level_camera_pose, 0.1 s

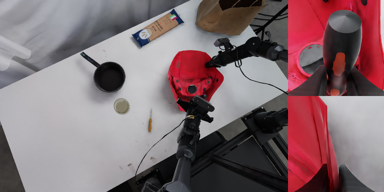R 321 825 320, -53 85 -1, 79 49 35, 8. L 235 764 132, 36 61 70, 85 9 -52, 19. Camera 896, 0 98 19, 100 0 0
R580706330447585499579549535008 L559691283536561570585509448019

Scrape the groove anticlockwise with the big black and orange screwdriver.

R580706330447585499579550535000 L561691283538562568584508446000
